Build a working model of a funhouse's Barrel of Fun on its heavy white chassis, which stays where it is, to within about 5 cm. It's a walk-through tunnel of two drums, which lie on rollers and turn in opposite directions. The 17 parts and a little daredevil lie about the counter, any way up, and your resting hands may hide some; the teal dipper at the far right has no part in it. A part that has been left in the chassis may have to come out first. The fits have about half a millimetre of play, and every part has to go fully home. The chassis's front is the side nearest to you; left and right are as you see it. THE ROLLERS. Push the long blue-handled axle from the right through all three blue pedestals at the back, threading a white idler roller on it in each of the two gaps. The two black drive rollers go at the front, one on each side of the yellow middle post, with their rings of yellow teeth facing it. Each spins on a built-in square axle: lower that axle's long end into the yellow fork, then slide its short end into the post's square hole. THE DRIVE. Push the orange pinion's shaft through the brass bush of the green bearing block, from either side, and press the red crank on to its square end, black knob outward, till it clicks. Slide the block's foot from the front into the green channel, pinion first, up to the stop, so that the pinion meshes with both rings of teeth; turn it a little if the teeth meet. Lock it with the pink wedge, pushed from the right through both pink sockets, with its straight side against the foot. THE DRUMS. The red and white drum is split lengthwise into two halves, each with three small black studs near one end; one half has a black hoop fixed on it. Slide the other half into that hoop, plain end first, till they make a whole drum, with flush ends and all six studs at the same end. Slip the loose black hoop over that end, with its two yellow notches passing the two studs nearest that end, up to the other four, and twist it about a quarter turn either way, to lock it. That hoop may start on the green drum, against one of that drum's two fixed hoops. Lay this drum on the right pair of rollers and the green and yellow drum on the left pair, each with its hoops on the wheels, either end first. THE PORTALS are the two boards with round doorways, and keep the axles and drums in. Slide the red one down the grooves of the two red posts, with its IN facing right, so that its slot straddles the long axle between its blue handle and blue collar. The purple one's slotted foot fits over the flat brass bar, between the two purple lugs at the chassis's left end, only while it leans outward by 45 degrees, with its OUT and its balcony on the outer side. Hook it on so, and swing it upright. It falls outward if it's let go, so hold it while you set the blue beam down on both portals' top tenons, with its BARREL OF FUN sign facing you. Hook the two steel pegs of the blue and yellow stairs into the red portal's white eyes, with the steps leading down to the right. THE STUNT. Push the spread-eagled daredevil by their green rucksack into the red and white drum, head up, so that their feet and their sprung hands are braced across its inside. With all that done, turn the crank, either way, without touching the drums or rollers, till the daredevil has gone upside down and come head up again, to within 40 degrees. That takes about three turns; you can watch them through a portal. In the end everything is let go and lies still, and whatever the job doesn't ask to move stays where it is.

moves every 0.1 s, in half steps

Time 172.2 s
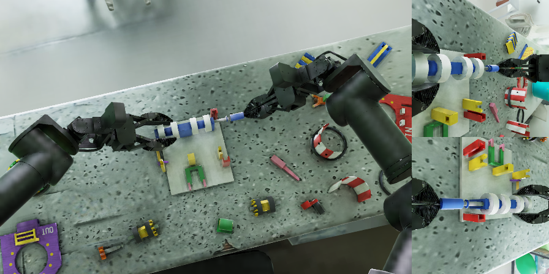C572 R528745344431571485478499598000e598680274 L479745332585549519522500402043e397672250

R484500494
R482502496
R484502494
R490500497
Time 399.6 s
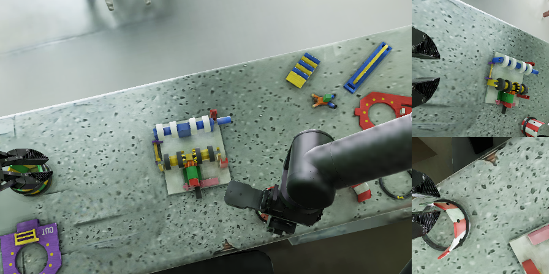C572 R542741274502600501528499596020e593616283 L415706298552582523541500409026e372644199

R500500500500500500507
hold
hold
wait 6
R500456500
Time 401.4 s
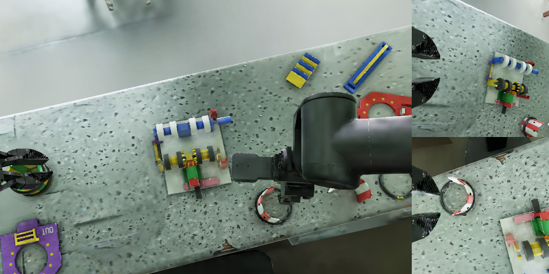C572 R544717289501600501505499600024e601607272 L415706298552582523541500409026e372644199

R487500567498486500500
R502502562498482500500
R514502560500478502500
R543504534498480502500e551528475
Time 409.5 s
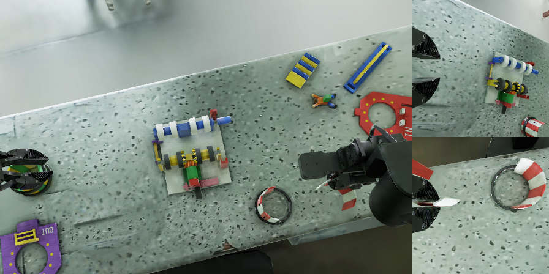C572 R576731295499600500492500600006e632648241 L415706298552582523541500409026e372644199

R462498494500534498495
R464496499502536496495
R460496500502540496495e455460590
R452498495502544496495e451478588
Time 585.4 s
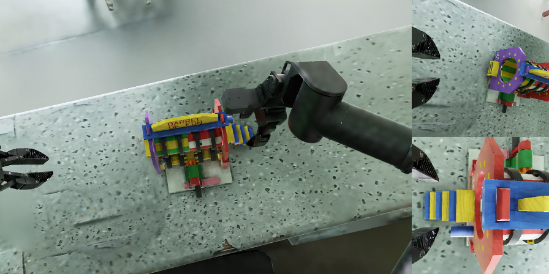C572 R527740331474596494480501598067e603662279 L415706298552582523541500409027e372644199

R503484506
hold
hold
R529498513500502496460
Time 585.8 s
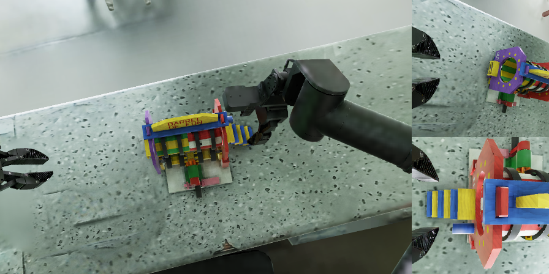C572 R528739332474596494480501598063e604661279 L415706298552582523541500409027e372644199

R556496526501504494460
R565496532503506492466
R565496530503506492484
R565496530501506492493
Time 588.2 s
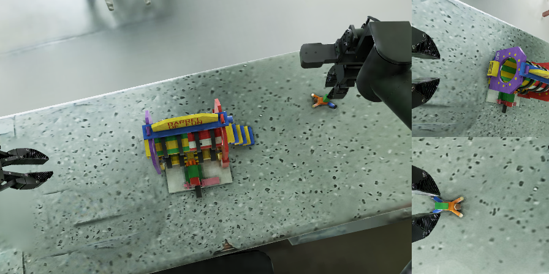C572 R584737358500600500497500600025e608656277 L415706298552582523541500409027e372644199

R510500505
R508500503
hold
hold
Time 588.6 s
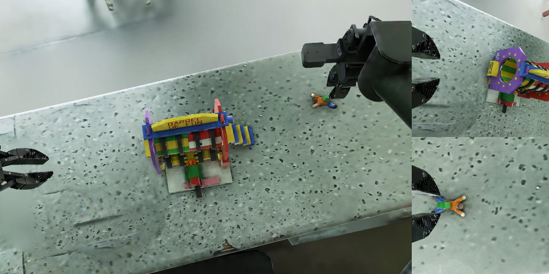C572 R585737358500600500497500600025e608656277 L415706298552582523541500409027e372644199

hold
R500510502500504498500
R500520502498510498500
R496528500498508500500
R496532498
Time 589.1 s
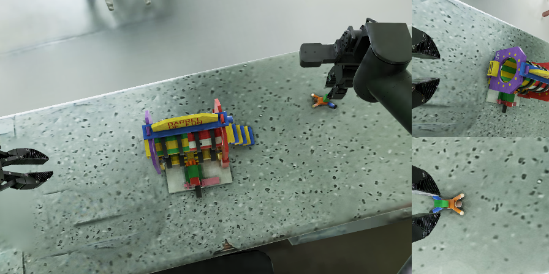C572 R585741359500600500502500600025e606657278 L415706298552582523541500409027e372644199

R500534496
R498530498
R498524498
R498514498
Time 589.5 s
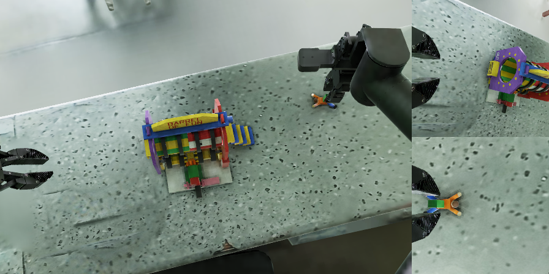C572 R585746358500600500502500600025e605659278 L415706298552582523541500409027e372644199

R498514498
R498516500
R498518498
R498516498
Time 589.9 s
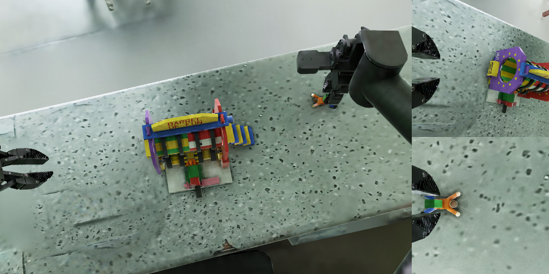C572 R585748359500600500502500600025e605660279 L415706298552582523541500409027e372644199

R498516498
R498510498
R498506498
hold
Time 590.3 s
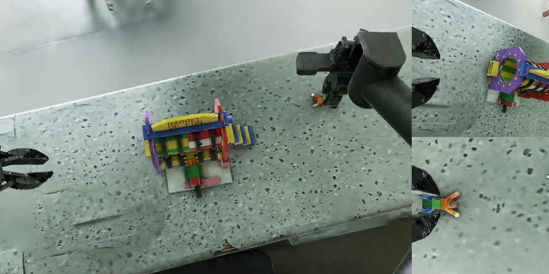C572 R585750358500600500502500600025e604661279 L415706298552582523541500409027e372644199

hold
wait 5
R500500500500502500476
R500500500500502500476
R500500500500500500485
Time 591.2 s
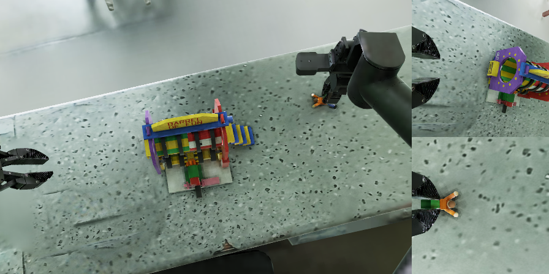C572 R585750358500600500503500600013e604661279 L415706298552582523541500409027e372644199

R500500500500500500489
R500500500500500500489
R500500500500500500489
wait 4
R500474500
R500450500
R503434506
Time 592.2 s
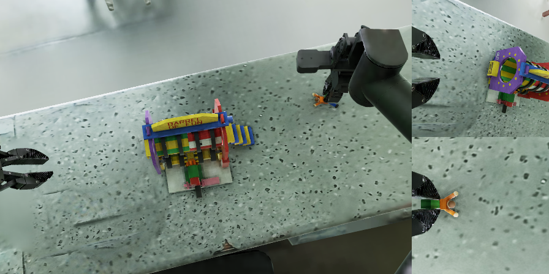C572 R585745357500600499502501600013e605659279 L415706298552582523541500409027e372644199

R503432506
R501456506
R501482506
R502496500
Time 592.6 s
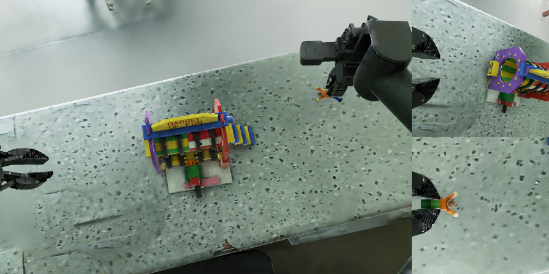C572 R585738358500600500502500600013e607656278 L415706298552582523541500409027e372644199

hold
R502496500
R504496500
R504498500
R504498500
R502496500
R502496500
R504498500
R504498500
R504496502
R504496502
R504498500
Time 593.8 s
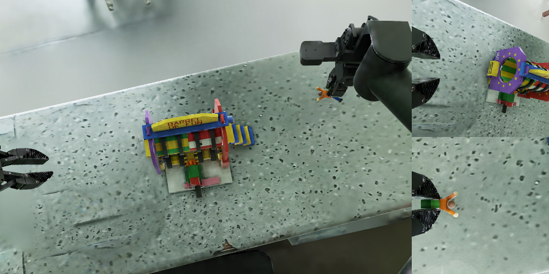C572 R585738358500600500503500600013e607656278 L415706298552582523541500409027e372644199

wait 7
R479496492499498514490 L528510497494486499506
R457492484499498530490 L557520491490474497506
R471496487500498522490 L551512489494484499505
R473498485498498522490 L547512491494482499500
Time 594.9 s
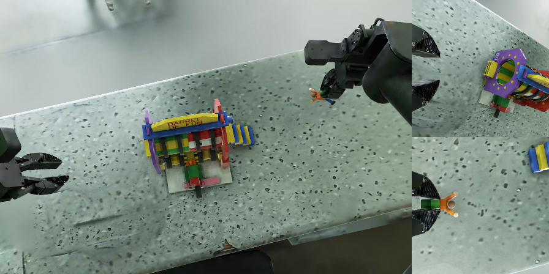C572 R578736356484599499501501600013e610657275 L423710296550582527555495416033e372644201

R456496480497498532490 L559516492490474499500
R473496485498500522490 L549512491492484499500
R473498485498498522490 L547512493494484499500
R456496482499496532490 L559520492490474499500
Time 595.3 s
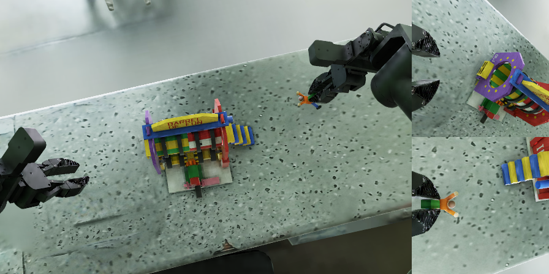C572 R570735352465594497498503600013e612658273 L433713295546584531568489428033e372642205

R475500486498500522490 L549514489492484499500
R475500486498500522490 L545514490492484501500
R458494482497498530490 L557520489490474499500
R475500486498500522490 L547518489492482499500
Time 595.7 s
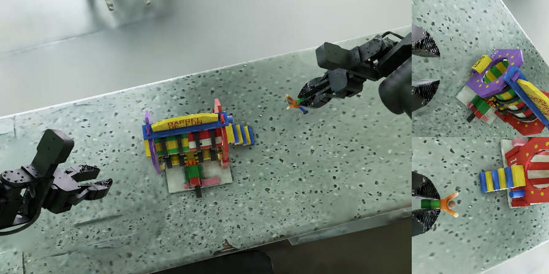C572 R563734349448585495496504600013e614660270 L444716294541585533579485441033e373641213

R473500485498498522490 L545520488492482499500
R462494480497498530490 L561522490490474499500
R473500485498500522490 L550520485490484499500
R473502485498498522490 L548522485490484497500e507518531
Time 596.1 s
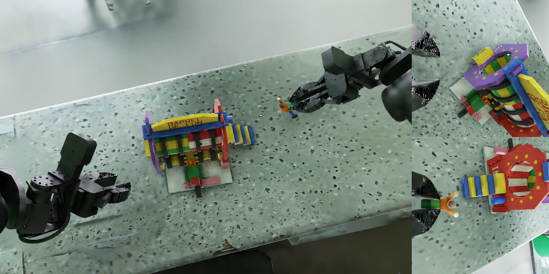C572 R556733346434575493493504600013e614663269 L453720292536587534587481455033e374641219

R460494482497498532490 L559522490490474497500e510524539
R469502485496498522490 L554518485490482497500
R470504483496498522490 L552518485490482499500
R456494482497498532490 L559522488490474499500
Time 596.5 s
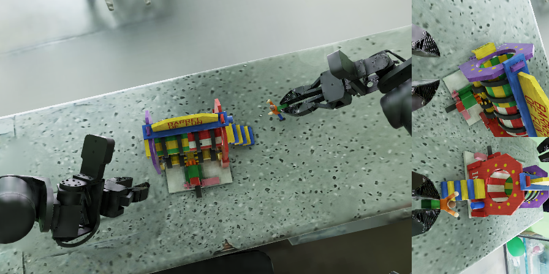C572 R548731343421560491491504600013e613667268 L464723291531589535594478473033e377645227

R470502483498498522490 L552520481492484497500
R470502483498498522490 L550522481490482497500
R458492482497498532490 L560524486488474499500
R468504483496498524490 L552520481490484499500
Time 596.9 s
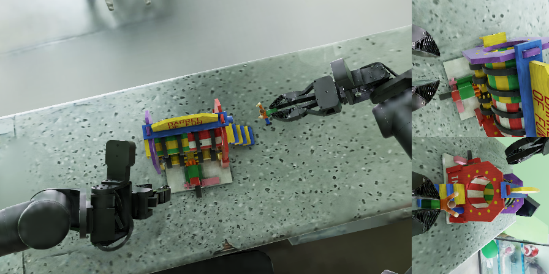C572 R541730339411544488488503599013e610673268 L474727289526590533596476490033e381649237

R468504483496498522490 L552518483492484497500
R460494482497498532490 L560522486490474497500
R468502483498498524490e474542495 L552520481490484497500e534544541
R473506485496498518490 L544516484492486499500e533544533
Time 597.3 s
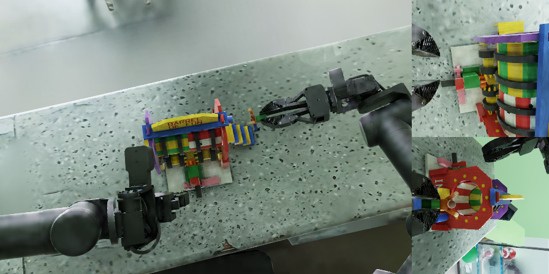C572 R535729335405528486486502599013e606680268 L483731287522592532597475506033e388656245

R471492489498498522490 L543514492492480499500
R469498487498498520490 L547514489492484497500
R477502490496500516490 L535512491494488497500
R481500492496500516490 L518506496498494498500
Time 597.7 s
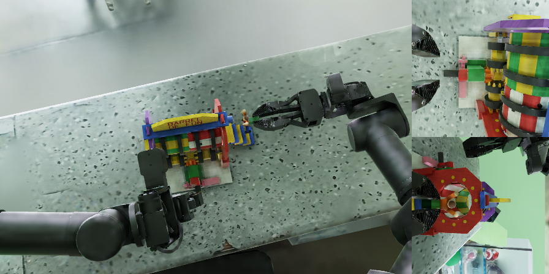C572 R530728333402515484484501599013e601685268 L491734285520593530595474517033e394662252

R481500492499500514490 L506500499
R483500492499500512490 Le503488508
R485500492499498512490 Le503484510
R484500494499500512490
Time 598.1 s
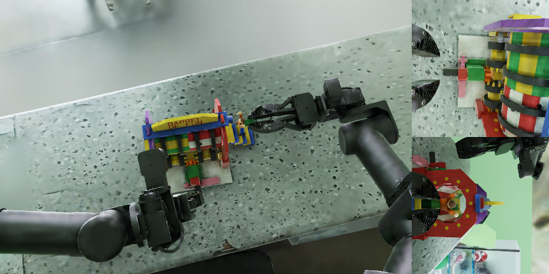C572 R526727332402506483483500599013e597689268 L491734285520593530595474518033e395661252

R484500494497500510490
R487500493497500510490
R490500497499500506490
R496502498
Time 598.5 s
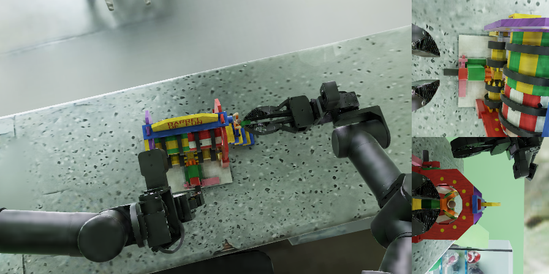C572 R524727331401501483483500599013e594691268 L491734285520593530595474518033e395661253

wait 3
R494502499
R488502499
R484502496
R484504494
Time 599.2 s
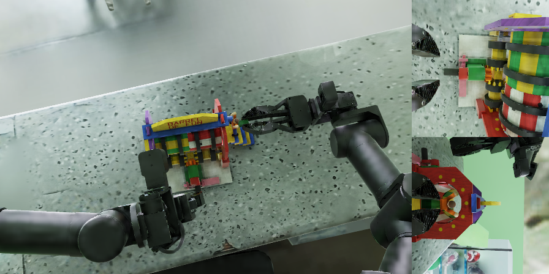C572 R523727331401501483483500599013e594691268 L491734285520593530595474518033e395661253

R485506492
R484506494
R484506494498500498490
R484506494
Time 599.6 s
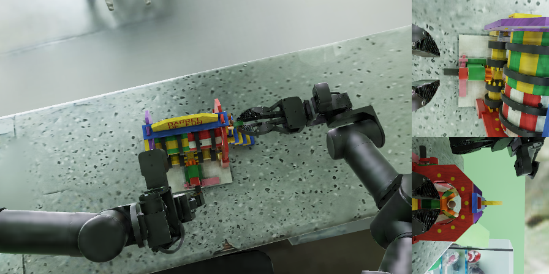C572 R519728330401501484484500599013e594691267 L491734285520593530595474518033e395661253

R489504493
R488506495
R488506495
R488504495
